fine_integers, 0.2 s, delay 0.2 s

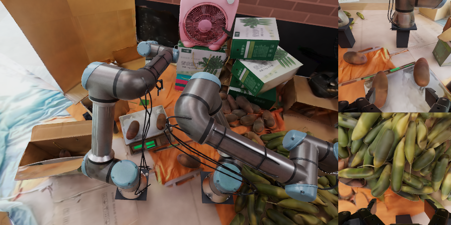R 22 -509 386, 0 0 -100, -100 9 0, 84. L 511 168 311, -69 1 -73, 1 100 0, 88. Camera -195 43 1211, 54 0 -84, 4 -100 2
2162,-50911,38577,-21225,23145,-64,8450,51053,16823,31114,-110,-23840,-77,8759

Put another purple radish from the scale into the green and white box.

2164,-50911,38563,-21215,23137,-51,8476,53247,9128,20753,-460,-22666,-269,8760
